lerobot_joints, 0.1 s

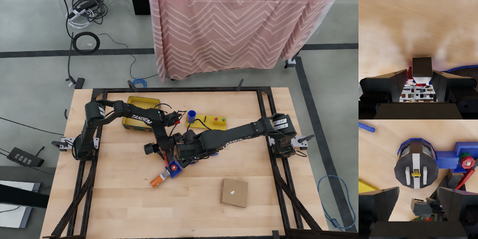R joints 9 116 94 -59 18 61, -13 -33 105, 28 21 -94, -59 81 1, 58. L joints 17 119 67 -33 46 84, -13 78 16, -68 -26 -69, 36 -93 0, 40. Camera -299 27 1019, 43 -1 -90, -2 -100 0
{"right_j1.pos": 9.3, "right_j2.pos": 115.5, "right_j3.pos": 94.3, "right_j4.pos": -58.7, "right_j5.pos": 17.8, "right_j6.pos": 61.1, "right_grip.pos": 73, "left_j1.pos": 17.4, "left_j2.pos": 119.4, "left_j3.pos": 67.3, "left_j4.pos": -33.4, "left_j5.pos": 46.3, "left_j6.pos": 84.3, "left_grip.pos": 51}

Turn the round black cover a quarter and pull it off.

{"right_j1.pos": 9.3, "right_j2.pos": 115.5, "right_j3.pos": 94.3, "right_j4.pos": -58.7, "right_j5.pos": 17.8, "right_j6.pos": 61.0, "right_grip.pos": 73, "left_j1.pos": 17.4, "left_j2.pos": 119.8, "left_j3.pos": 67.5, "left_j4.pos": -34.0, "left_j5.pos": 46.3, "left_j6.pos": 85.3, "left_grip.pos": 0}
